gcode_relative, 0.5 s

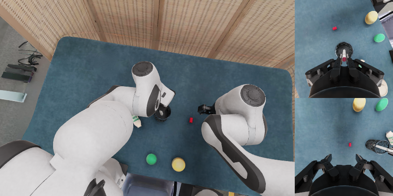R 391 -132 179, 1 3 -100, -10 99 3, 85. L 366 102 138, -10 -26 -96, -96 28 2, 13. Camera 159 97 1021, 25 8 -96, 30 -96 0

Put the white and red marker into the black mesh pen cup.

T1 G91 G1 X-0.5 Y-0.4 Z-0.6 A-0.1 B-0.1 C0.0 S85.0
T2 G91 G1 X-0.2 Y0.2 Z0.0 A-0.2 B0.0 C0.4 S31.7
